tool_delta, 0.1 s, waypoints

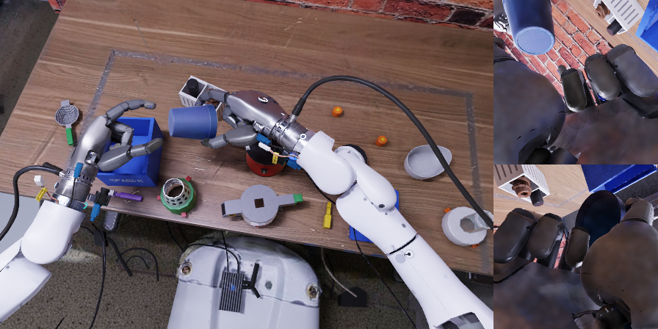R -82 620 326, -77 64 -5, 15 11 -98, 68, tips -58 -126 233, -61 -208 234, -20 -138 138, 3 -141 131, 16 -149 122. L -179 588 305, 95 22 23, -27 19 94, 79, tips -80 128 214, -82 218 214, -36 150 119, -14 155 117, 2 161 108. Camera 810, 0 93 36, 100 0 0

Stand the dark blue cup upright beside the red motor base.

R506501499499528492457t500500500i500500500 L498503485500522522502t500500500i500500500
